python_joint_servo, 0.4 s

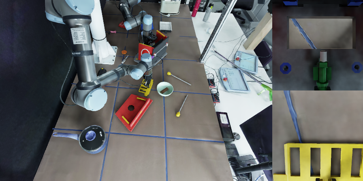R joints 39 -80 99 -70 108 -104, 466 -376 26, 14 -4 -99, 27 96 0, 22. L joints -28 -138 -87 -90 -109 -34, 425 26 78, 1 -3 -100, -60 -80 2, 15. Camera 404 -1125 1024, -3 57 -82, 100 7 1
right.servo_j([0.684, -1.392, 1.732, -1.225, 1.885, -1.808])
right.gripper.move(0.022)
left.servo_j([-0.497, -2.406, -1.512, -1.578, -1.910, -0.586])
left.gripper.move(0.015)

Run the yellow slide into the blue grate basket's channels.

right.servo_j([0.693, -1.396, 1.755, -1.248, 1.896, -1.816])
right.gripper.move(0.000)
left.gripper.move(0.000)
